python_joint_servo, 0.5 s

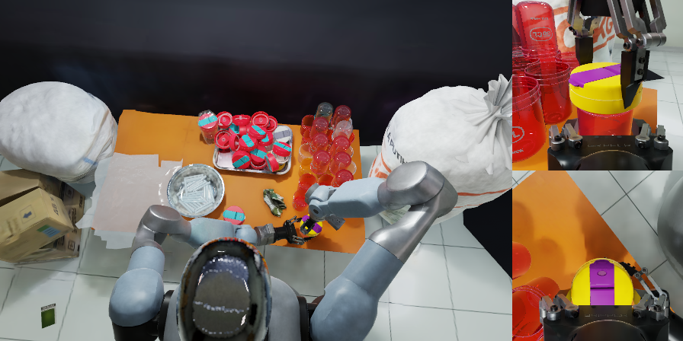R joints 51 55 -129 109 -74 29 -8, 352 -248 102, 1 0 -100, -75 66 -1, 82. L joints 10 -78 86 -70 -55 -21 -8, 353 -259 46, 26 -90 -34, -96 -28 0, 71. Camera 2 -43 1387, 41 2 -91, 5 -100 0
right.servo_j([0.889, 0.958, -2.254, 1.896, -1.294, 0.498, -0.145])
right.gripper.move(0.082)
left.servo_j([0.182, -1.365, 1.496, -1.221, -0.954, -0.362, -0.146])
left.gripper.move(0.071)

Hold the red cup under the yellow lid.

right.servo_j([0.839, 0.879, -2.170, 1.883, -0.640, 0.346, -0.480])
right.gripper.move(0.080)
left.servo_j([0.182, -1.366, 1.496, -1.221, -0.953, -0.362, -0.146])
left.gripper.move(0.030)
